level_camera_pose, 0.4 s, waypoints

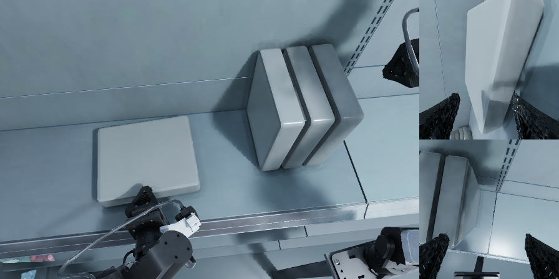R 349 364 330, -12 88 47, 97 1 25, 94. L -129 602 163, -17 41 90, 20 90 -38, 66. Camera 677, 0 89 46, 100 0 0
R587591333488588547597501525094 L468651291483541590520590462066

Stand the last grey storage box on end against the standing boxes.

L462654289478544587510590457066
